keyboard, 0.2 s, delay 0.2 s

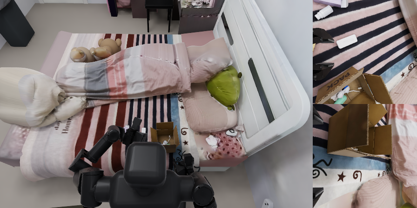R 182 1226 373, -15 55 82, 99 2 17, 105. L -105 1199 522, 31 83 46, 89 -8 -45, 40. Camera 1360, 1 83 55, 100 -1 0

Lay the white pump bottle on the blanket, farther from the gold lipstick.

L> a15 f13 i2 q8 j1 x1
